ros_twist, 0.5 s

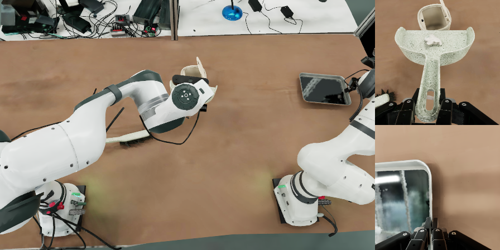R 528 -949 42, 2 39 -92, -12 -91 -39, 6. L 294 -47 311, 43 -7 -90, -16 -99 0, 28. Camera -173 -12 1133, 43 -3 -90, -4 -100 1

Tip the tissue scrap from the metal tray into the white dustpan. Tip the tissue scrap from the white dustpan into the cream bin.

right_twist: {linear: {x: -0.001, y: -0.001, z: -0.026}, angular: {x: -0.02, y: 0.00, z: 0.00}}
right_gripper: {position: 0.000}
left_twist: {linear: {x: 0.000, y: 0.000, z: 0.000}, angular: {x: 0.00, y: 0.01, z: 0.00}}
left_gripper: {position: 0.000}
